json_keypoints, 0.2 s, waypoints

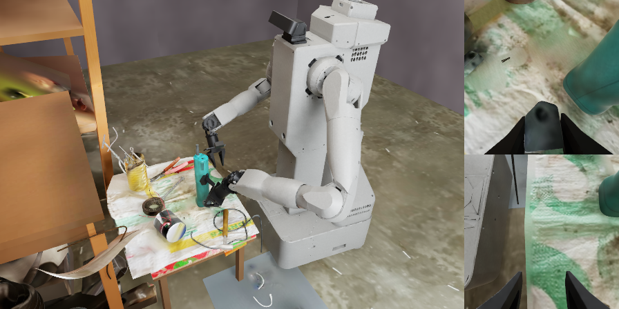R 349 -188 98, -2 64 -77, 100 2 -1, 38. L 479 37 75, 51 -41 -76, -62 -78 0, 31. Camera 821 1257 1197, -29 -77 -56, -94 35 0
{"right": {"points": [351.8, -264.7, 190.5, 320.4, -188.4, 98.6, 378.5, -187.0, 98.3]}, "left": {"points": [417.5, 85.7, 165.6, 462.8, 16.8, 74.8, 494.6, 56.9, 74.6]}}

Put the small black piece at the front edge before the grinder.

{"right": {"points": [351.5, -264.6, 190.3, 318.3, -188.2, 98.5, 380.3, -186.8, 98.2]}, "left": {"points": [389.9, 101.8, 170.1, 439.9, 41.4, 78.7, 453.6, 56.0, 78.8]}}
